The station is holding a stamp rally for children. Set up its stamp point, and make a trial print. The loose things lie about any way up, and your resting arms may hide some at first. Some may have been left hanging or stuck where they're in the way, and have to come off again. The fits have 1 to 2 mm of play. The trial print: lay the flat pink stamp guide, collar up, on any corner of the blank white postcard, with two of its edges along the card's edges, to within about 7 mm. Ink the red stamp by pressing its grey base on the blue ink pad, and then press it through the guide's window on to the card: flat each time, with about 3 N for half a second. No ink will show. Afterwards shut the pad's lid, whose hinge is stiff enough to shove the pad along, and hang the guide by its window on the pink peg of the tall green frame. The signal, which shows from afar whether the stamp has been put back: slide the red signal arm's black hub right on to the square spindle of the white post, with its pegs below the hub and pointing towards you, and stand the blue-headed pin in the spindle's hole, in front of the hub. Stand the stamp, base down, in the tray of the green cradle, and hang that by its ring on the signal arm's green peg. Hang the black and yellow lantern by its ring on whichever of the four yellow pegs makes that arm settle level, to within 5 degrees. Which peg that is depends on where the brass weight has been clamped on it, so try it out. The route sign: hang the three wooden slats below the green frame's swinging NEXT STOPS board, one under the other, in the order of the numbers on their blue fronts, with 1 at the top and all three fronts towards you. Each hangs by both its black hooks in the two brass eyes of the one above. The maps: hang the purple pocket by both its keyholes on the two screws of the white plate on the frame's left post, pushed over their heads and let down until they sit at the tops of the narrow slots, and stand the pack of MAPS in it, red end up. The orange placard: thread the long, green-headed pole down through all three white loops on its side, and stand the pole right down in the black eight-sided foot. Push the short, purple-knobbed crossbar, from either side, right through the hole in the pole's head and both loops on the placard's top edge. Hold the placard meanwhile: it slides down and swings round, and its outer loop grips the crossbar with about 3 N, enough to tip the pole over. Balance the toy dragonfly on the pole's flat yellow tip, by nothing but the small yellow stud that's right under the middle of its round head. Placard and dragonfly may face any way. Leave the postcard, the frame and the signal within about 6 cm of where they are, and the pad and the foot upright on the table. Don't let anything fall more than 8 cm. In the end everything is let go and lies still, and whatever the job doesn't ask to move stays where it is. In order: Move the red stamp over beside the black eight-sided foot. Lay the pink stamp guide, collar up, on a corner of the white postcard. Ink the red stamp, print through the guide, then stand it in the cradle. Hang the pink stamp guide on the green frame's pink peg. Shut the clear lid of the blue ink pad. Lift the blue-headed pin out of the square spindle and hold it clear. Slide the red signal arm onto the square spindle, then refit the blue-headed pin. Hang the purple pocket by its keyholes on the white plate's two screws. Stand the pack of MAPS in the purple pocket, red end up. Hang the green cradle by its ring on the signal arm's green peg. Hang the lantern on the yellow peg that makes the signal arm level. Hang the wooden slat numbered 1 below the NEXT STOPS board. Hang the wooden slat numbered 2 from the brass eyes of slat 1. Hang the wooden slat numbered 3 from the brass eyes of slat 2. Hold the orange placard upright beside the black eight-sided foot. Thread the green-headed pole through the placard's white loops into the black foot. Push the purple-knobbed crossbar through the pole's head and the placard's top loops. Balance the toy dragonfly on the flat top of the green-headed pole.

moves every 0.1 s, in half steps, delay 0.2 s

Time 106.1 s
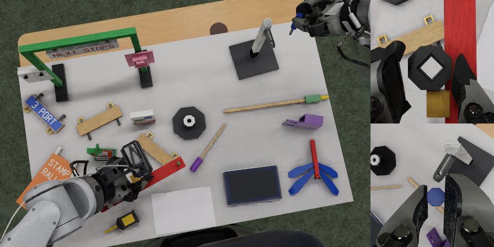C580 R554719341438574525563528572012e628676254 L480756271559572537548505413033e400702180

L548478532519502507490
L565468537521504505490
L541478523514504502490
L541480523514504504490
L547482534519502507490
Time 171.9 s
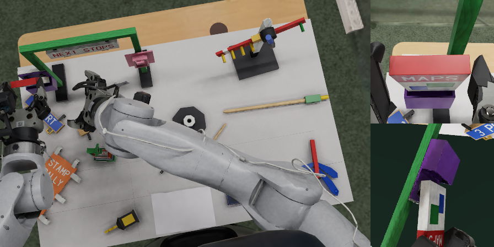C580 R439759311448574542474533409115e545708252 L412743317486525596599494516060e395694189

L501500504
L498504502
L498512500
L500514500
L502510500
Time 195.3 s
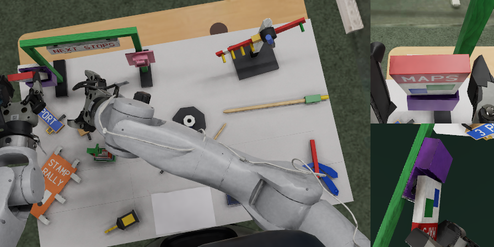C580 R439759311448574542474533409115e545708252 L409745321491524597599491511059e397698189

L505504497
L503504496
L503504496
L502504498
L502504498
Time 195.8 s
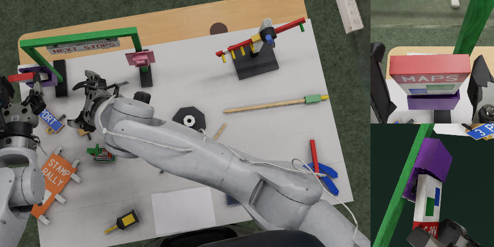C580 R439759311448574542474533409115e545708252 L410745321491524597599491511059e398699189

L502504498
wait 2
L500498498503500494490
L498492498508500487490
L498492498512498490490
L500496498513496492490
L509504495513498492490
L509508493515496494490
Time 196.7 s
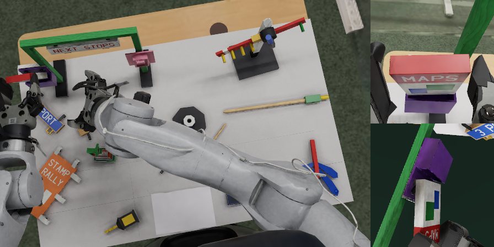C580 R439759311448574542474533409115e545708252 L409744320492518598598484511059e398700187

L507510495509498497490
L508510499
L502506502
L504504503
L506502503
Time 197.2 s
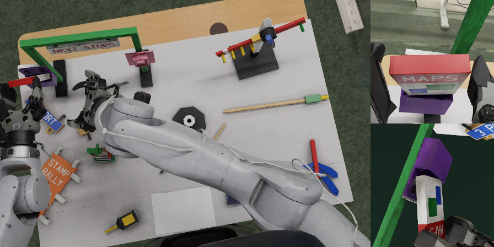C580 R439759311448574542474533409115e545708252 L409746319491512599597481511059e401703187

L508500503
L506498503
L506498503
L506498503
L506498503
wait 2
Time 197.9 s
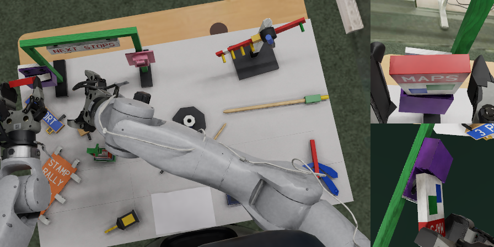C580 R439759311448574542474533409115e545708252 L410746319491511599597480511059e401703187

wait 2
L498500500499500504490
L498498500499500508490
L494498497
L493498495
L488498502490502500490
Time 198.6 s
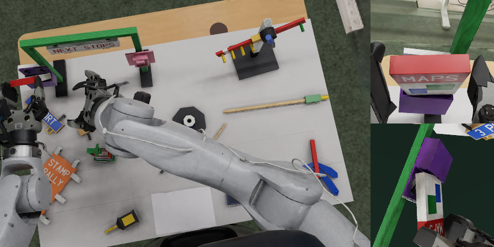C580 R439759311448574542474533409115e545708252 L410746319491511599598482511059e401703187

L486498510480502499490
L488494514476504500490
L490494515478504501490
L489494508488502500490
L491494509490502500490
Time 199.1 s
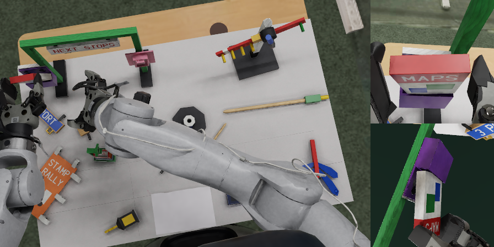C580 R439759311448574542474533409115e545708252 L410747321494525597598482511059e398700188

L491498509484502501490
L490492511486502502490
L490494511486502500490
L488498510484502499490
L487494506489502502490
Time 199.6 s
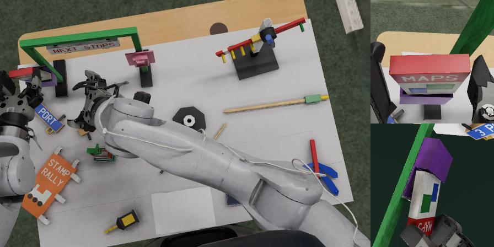C580 R439759311448574542474533409115e545708252 L409746324496536593598482511059e396697191

L488494502
L490500498
L492500497
L492500497
L490500496
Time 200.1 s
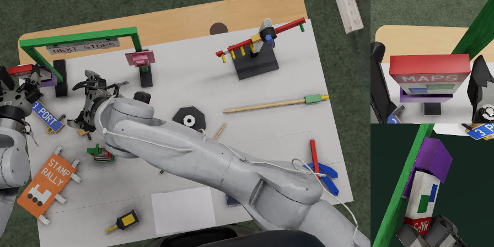C580 R439759311448574542474533409115e545708252 L409746325498543590598482510059e396695193

L492500499
L496500499
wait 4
L500500502499500504490
L502502502497500506490
L506502503495500507490
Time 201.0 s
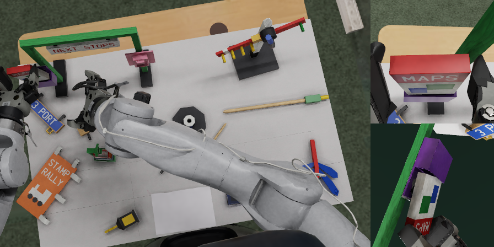C580 R439759311448574542474533409115e545708252 L408746325497543590598484511059e395695193

L508502503496500512490
L509504506496500512490
L511506506496500512490
L515506504498500510490
L518506503499500508490
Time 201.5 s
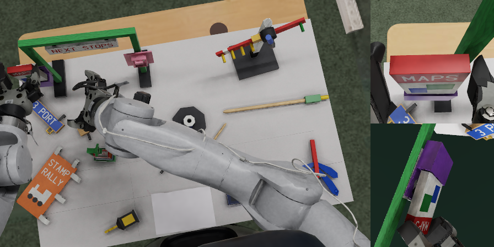C580 R439759311448574542474533409115e545708252 L409746326493546589599493511059e395695195

L516508503499500506490
L515510504499500504490
L514508504
L510504504
L508500503
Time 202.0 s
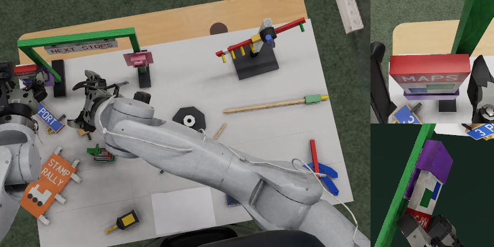C580 R439759311448574542474533409115e545708252 L410748326490546588599500512059e396695196

L510500504
L508500501
L504500501
hold
hold
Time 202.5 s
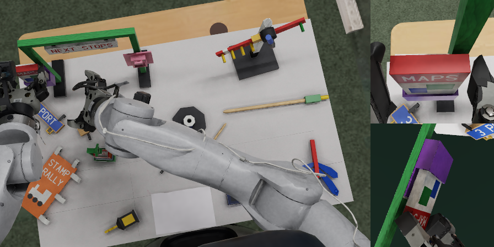C580 R439759311448574542474533409115e545708252 L411748326490546588599500512059e397696197

L500508500
L498514500
L498518498
L498520498
L500514498
L500514498
L498514500
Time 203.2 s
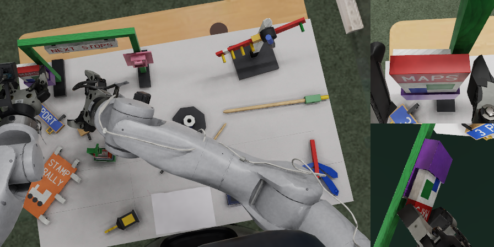C580 R439759311448574542474533409115e545708252 L411751326490546588599500512059e397697197

L498516498
L498514498
L500514498502500500490
L500514498
L500512498500500500516
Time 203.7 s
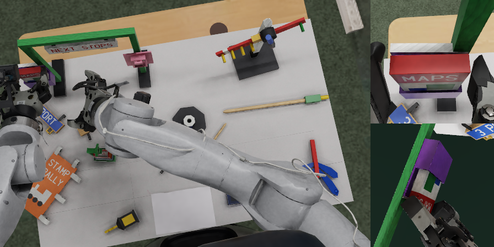C580 R439759311448574542474533409115e545708252 L411754326490546588599500512059e398698198

L498504498500500500516
L498502498500500500513
hold
hold
hold
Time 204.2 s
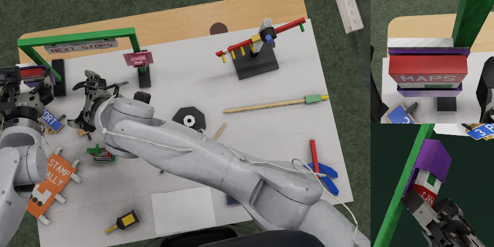C580 R439759311448574542474533409115e545708252 L411755326490545589599500512074e399699197

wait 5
L499496492
L503492484
L498486473
L497484469
L496488477
L497490481
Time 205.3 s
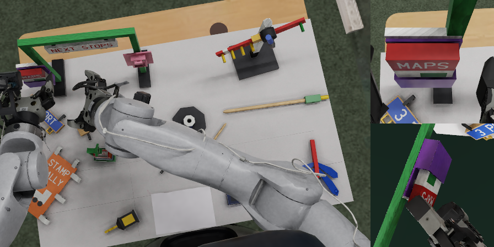C580 R439759311448574542474533409115e545708252 L412754322490545589599499511074e397698195

L495490481
L495490481
L494492485
L496492487
L496492487
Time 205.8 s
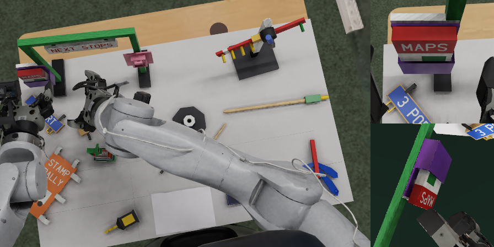C580 R439759311448574542474533409115e545708252 L412752318490545589599499511074e395695191

L496492487
L494494489
L495496493
L494498497
L494498499
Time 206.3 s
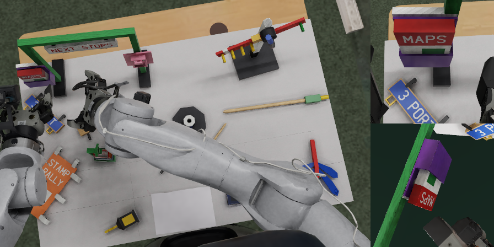C580 R439759311448574542474533409115e545708252 L413750315490545589599499511074e394693189

L494498499
L494498499
L494498499
L496498499
hold
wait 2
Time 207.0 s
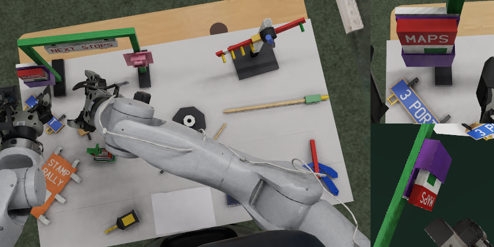C580 R439759311448574542474533409115e545708252 L412750315490545589599499512074e394693189

hold
R508476487494498499461 L476500496
R517450472488494498461 L453500492
R517436470488492498474 L439500490
R526452462488492498493 L439502490
R532466450486492498500 L439502490
R537480447484492497500 L441502491
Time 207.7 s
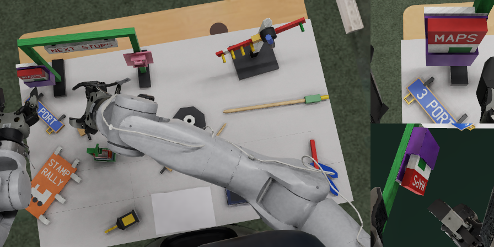C580 R443750305448578533479526406077e549709253 L404750314490545589599499511074e392689187

R534506451484492497500 L464500494
R532532450486494498500 L488500496
R534546451486494498500
R527556458488494498500
R523564467490496496500
